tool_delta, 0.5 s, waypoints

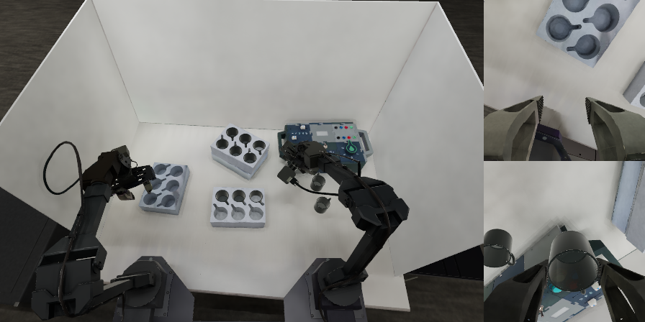R 183 874 531, -7 94 32, -76 -26 59, 47. L -349 788 365, 1 100 1, 92 -1 39, 46. Camera 1030, -2 85 53, 100 2 0

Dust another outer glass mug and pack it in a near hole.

R510652415406440474489 L500500500500500500501
